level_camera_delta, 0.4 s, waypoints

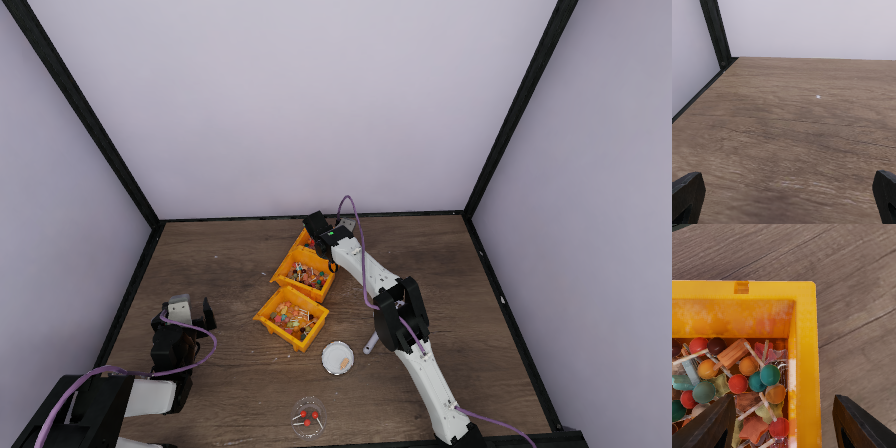R 28 806 609, 23 78 57, 92 1 -39, 51. L -383 775 395, -26 23 94, 97 5 25, 87. Camera 873, 1 75 66, 100 -1 0

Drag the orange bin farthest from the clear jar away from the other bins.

R504498502502501497501 L500500500500500500501
